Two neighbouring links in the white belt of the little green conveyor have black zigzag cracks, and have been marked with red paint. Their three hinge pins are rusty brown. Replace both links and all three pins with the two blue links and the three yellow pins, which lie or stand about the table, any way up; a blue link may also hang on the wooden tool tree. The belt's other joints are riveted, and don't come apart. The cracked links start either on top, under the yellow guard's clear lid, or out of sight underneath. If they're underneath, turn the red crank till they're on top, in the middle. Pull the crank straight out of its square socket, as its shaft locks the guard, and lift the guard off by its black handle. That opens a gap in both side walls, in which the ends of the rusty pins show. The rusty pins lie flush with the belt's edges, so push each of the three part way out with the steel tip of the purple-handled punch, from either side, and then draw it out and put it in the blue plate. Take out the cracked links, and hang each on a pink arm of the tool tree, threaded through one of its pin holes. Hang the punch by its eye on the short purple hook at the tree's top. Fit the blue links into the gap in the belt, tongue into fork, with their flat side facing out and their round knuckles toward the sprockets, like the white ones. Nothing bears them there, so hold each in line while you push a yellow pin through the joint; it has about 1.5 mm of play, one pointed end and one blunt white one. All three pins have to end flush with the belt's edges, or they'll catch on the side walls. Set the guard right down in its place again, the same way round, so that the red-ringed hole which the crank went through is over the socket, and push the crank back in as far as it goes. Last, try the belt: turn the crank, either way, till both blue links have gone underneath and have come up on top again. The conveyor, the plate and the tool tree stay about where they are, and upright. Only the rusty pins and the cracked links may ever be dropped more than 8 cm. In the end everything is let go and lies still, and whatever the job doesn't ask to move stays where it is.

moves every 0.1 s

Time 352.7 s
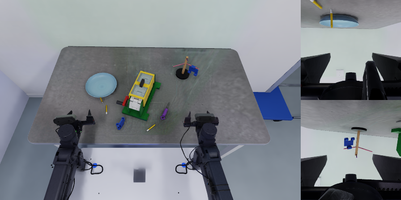C559 R571702357505527596401511502088 L415698354494522597400501494088

L505499501499508502460
L510497502499516503460
R490496504497501502460 L518495503499523504472
R479493509494502504460 L521492504500525504491
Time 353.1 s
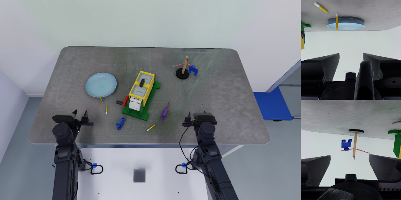C559 R567703357503532595400510499064 L417698355509526596400499510047

R477487512494505506470 L521491504501525505500
R478486512494507507489 L520490503501525505500
R477487512494506507500 L519490502501524505500
R477489511493506507500 L518491502502524505500
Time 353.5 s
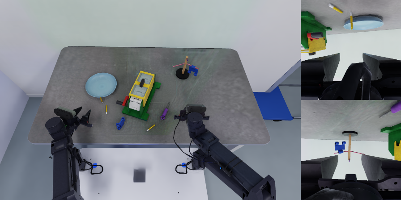C559 R557698362504541591400503503044 L423696356535529589407496537046

R476491510492505507500 L518493502501524505500
R476492510492505506500 L518493502501524505500
R476493510492505505500 L517494501501523505500
R476493509491504505500 L517497500500523505500
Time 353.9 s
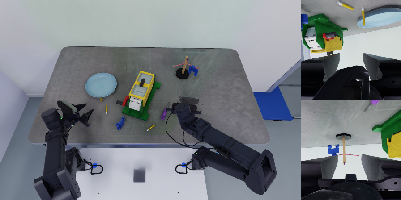C559 R546694366504551586400495508044 L428694358556533576421491561046

R476493509491504505500 L517498500500523504500
R476494509491504505500 L518498500499524504500
R476495509492504504500 L518498500499524503500
R475495508493504503500 L518499499499524503500
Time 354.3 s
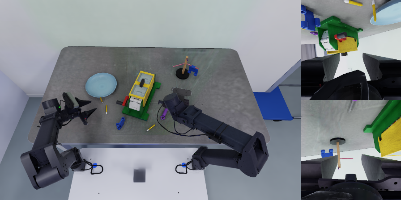C559 R536690370503559580401489512044 L433693360572539557442489581046

R474494508493504502500 L518500499499523502500
R476494509494504501500 L517499499499523502500
R477494509495505499500 L517499499499523502500
R477494509495505498500 L517498498499523501500
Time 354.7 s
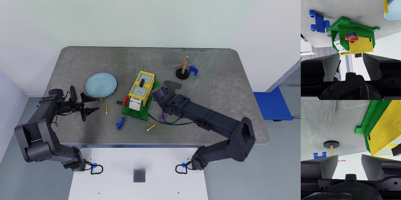C559 R524687374505565576402487517044 L438693362583543534468488594046

R477495509496505498500 L517500498498522501500
R478495508497505497500 L516501499497522502500
R477494509497505496500 L516502500497522503500
R477494509497504495500 L516503501497522503500
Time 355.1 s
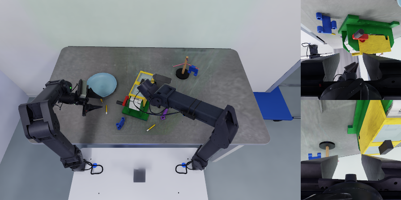C559 R513684378509568573403489522044 L444694364587548509496489599046

R478495509497504495500 L516507504496521502500
R478495509498505495500 L516510506495521502500
R478495509498505495500 L515515509495518502500
R479496508497504495500 L514517510496516502500
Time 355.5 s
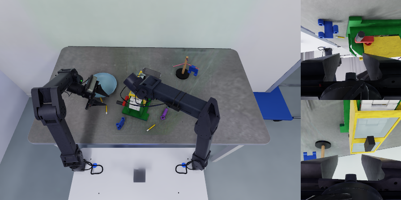C559 R503681383514570570404492527044 L449698370584552486522491597046

R490499504498503495500 L509512505496509500500
R491503504498503495500 L507511504496505500500
R488503506499503495500 L506512507496504500500
R487504505499502495500 L506514507496504499500
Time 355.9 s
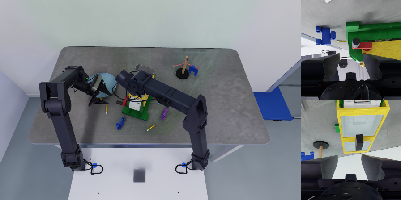C559 R496680385517571569405493530044 L451703374582553479529492595046

R494504502499501495500 L504508502496503499500
R498507501499501495500 L504506501496502499500
R499511502500501495500 L505506501496501499500
R498512501500501496500 L504508501496501499500
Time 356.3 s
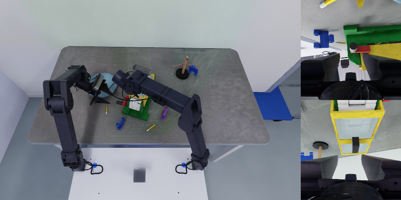C559 R494682386519571568405495531044 L452706376582553477532492595046

R498511501500501496500 L504507502497501499500
R498510502501501496500 L504507501497501499500
R498510502501501496500 L504507501496501499500
R497509502501501497500 L503507502496501499500
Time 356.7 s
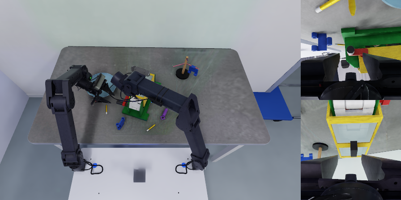C559 R493684386520571568405496532044 L453708378581553477532492594046

R499507501500500497500 L503505499496500499500
R500504501500500497500 L502503496496500499500
R501503500500500497500 L502502496496500499500
R502504500500500497500 L502501496497500499500
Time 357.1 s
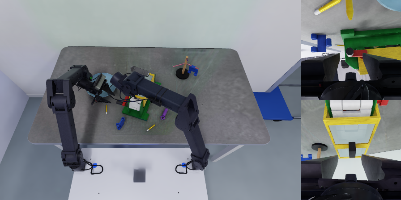C559 R492685387520571568405496532044 L453709378581553476533492594046

R502505500500500496500 L502501496497500499500
R502504500500500497500 L502501497497500499500
R502503500 L502500497497500499500
L502500498
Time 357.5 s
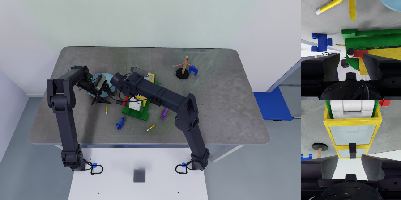C559 R493685387521570568405497532044 L453709378581553475533494594046

hold
hold
hold
hold
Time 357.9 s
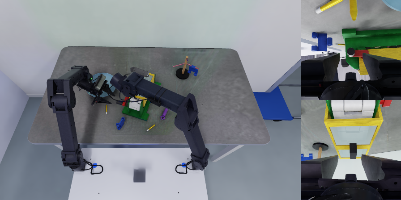C559 R493686387521570568405497532044 L453709378582552475533495594046

hold
hold
R501503508500500499500 L509500496
R502506517499499498500 L518501493
R504510520 L522503493
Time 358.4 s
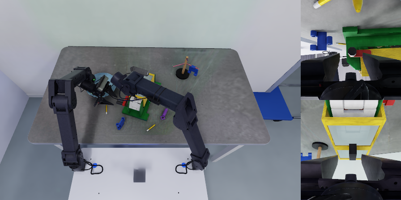C559 R494688390523570568405501532044 L458710375582551474533496594046

R504511519 L520506496
R502512516 L517509497
R502514514 L516509498
R500509509 L510505500
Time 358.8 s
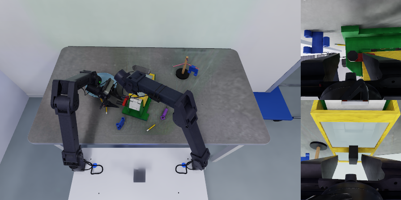C559 R496692396524570568405501532044 L464713373581552473533496594046

R498504504 L504501502
R497501501500499502463 L500499503501499500464
R497501500500499502463 L500499502500499500464
R498500500500500502478 L500499502500500500478
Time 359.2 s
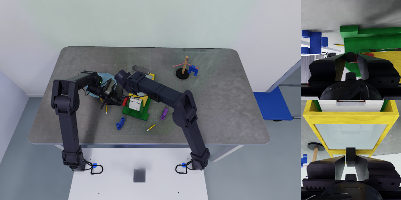C559 R495693396522569568405500531016 L465713374582552474533496594020

R501499500499500501492 L499499501500500500490
R501499500499500501492 L499500501501500500491
R500499500499500501492 L499500500500500500491
L500500501
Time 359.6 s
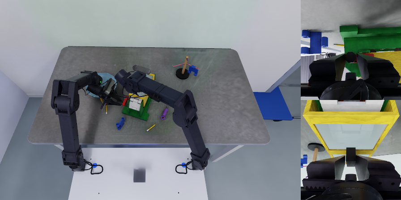C559 R495693396522570568405500531016 L465713374582552474533495594019

hold
R500511495496499499490
R501521490491498498490
R501531485487497497490 L498504499500500502490
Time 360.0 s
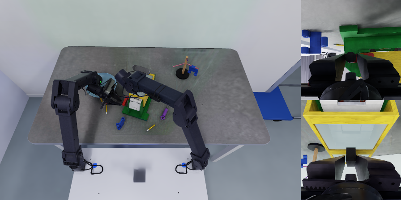C559 R495693396522570568405500531016 L465713374582552474533495594019

R503540480483496495490 L496509499500501503490
R503538481484496496490 L496515502502501504490
R502535482484497496490 L497520505503501504490
R502536482484497496490 L496524507504501505490
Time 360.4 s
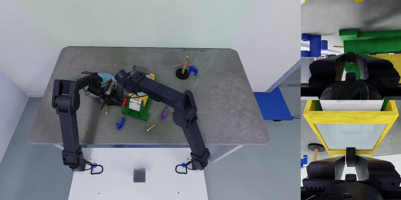C559 R495693396522570568405500531016 L465716374581552474533495594019

R502535482484496496490 L496526509505501505490
R502535482485496496490 L500524517506501503490
R502535482485496496490 L503521524506500501490
R502535482484496496490 L506514530507499499490
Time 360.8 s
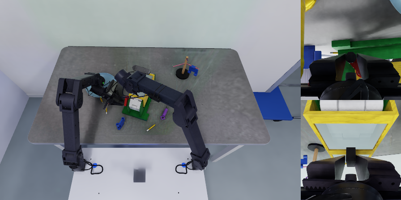C559 R495693396522570568405500531016 L466722379581553475534492594019

R502535482484497496490 L509506533507498497490
R502535482484497496490 L512496534506498496490
R502535482485496496490 L514488535505498494490
R503535482485496497490 L514479531503498492490
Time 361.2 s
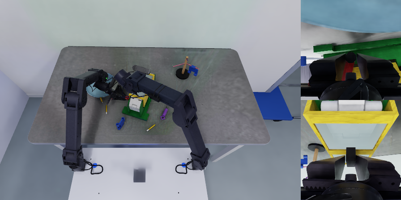C559 R495693396522570568405500531016 L470722390582553478533488593019

R502535482485496496490 L513472526501498491490
R502535482484497496490 L512468519499498492490
R502535482484497496490 L512464516498498492490
R502535482484496496490 L511460510497497492490
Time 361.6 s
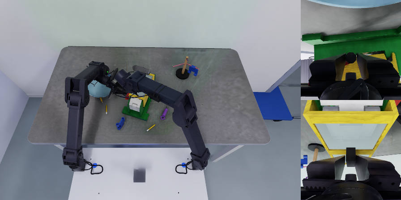C559 R495693396522570568405500531016 L472715395582552476533491594019

R502535482485496496490 L510460504496497492490
R502535482485496496490 L508461498495498493490
R502535482484496496490 L506460493494498493490
R502535482484497496490 L504463485494498495490
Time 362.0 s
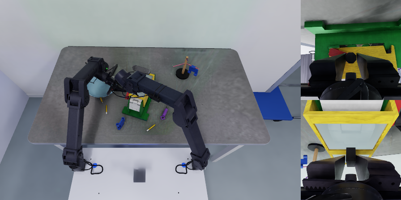C559 R495693396522570568405500531016 L471708394582552474533495594019

R502535482484497496490 L501465479493499496490
R502535482485496496490 L498473474492500498490
R503534482485496497490 L496482471493500499490
R502535482484496496490 L493490468494501501490
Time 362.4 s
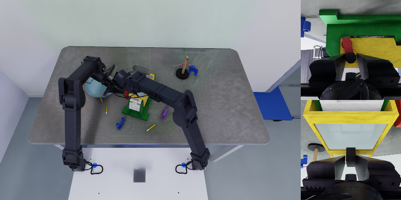C559 R495693396522570568405500531016 L469702386581552472533501594019

R502536482484497496490 L491498467495502503490
R502535482484497496490 L491506470496502504490
R502534482485496497490 L491510474498503504490
R502534482485496497490 L492510478498503505490
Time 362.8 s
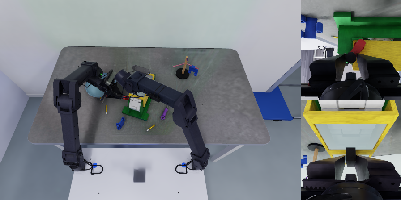C559 R495693396522570568405500531016 L466704378580552471533501595019

R502535482484496496490 L492512481499503505490
R502535482484497496490 L493513483499503505490
R502535482484497496490 L493514484498503505490
R502535482484496496490 L492515484497503506490
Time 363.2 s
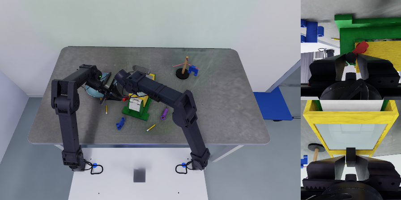C559 R495693396522570568405500531016 L465705377582552474532496595019

R502535482485496497490 L492514484496503507490
R502535482485496497490 L494516486497502506490
R502535482484496496490 L495515489498502504490
R502535482484497496490 L496515491499501503490
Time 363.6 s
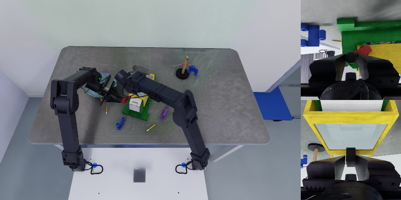C559 R495693396522570568405500531016 L465708375582552475532495594019

R502535482484497496490 L497515493500501503490
R502535482484496496490 L497512494499501503490
R502535482485496496490 L498508495498501503490
R502535482485496497490 L498507495498501503490
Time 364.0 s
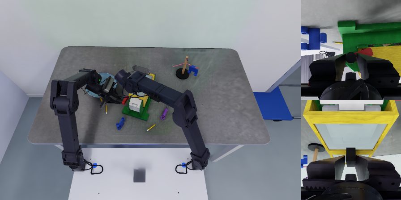C559 R495693396522570568405500531016 L465710375582552475532494594019

R502535482484496496490 L498507495498501503490
R502535482484497496490 L498507495498501503490
R502535482484497496490 L498507495498501504490
R502535482484496496490 L498506495498501504490
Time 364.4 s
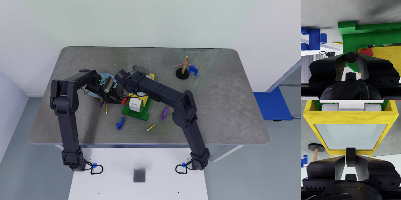C559 R495693396522570568405500531016 L465710375582551475532494594019

R502535482485496497490 L498505496498501503490
R502535482485496497490 L498505496498501503490
R502535482484496496490 L498505496498501503490
R502535482484497496490 L498505496498501503490
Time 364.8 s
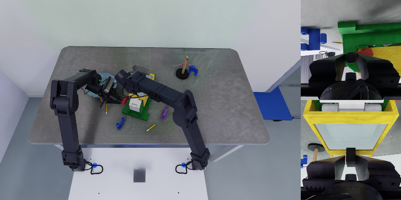C559 R495693396522570568405500531016 L465710375582551475532494594019

R502535482484497496490 L498505496498501503490
R502535482484496496490 L498505496498501503490
R502534482485496497490 L498505496498501503490
R502535482485496497490 L498505496498501503490
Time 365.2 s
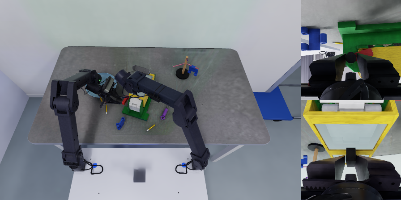C559 R495693396522570568405500531016 L465710375582551475532494594019

R502535482484496496490 L498505496498501503490
R502535482484497496490 L498504496498501503490
R502535482484497496490 L498505496498501503490
R502535482484496496490 L498505496498501503490
